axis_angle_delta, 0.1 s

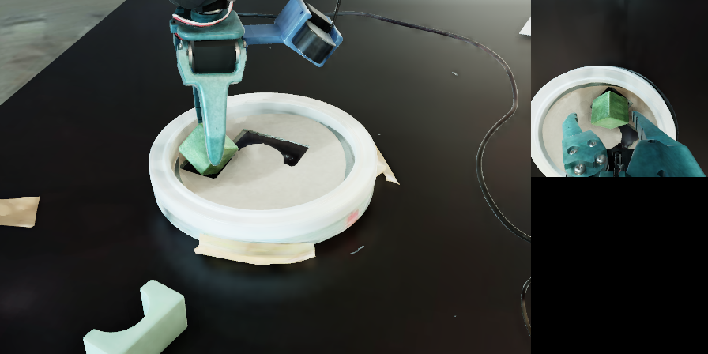R 179 158 44, -4 -9 -100, -47 88 -6, 55. Camera 368 -316 373, -23 77 -60, 96 28 -2

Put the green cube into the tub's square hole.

position: 0.3 -0.5 -0.3; rotation: -0.61 0.67 0.43 0.5; gripper: 4.3
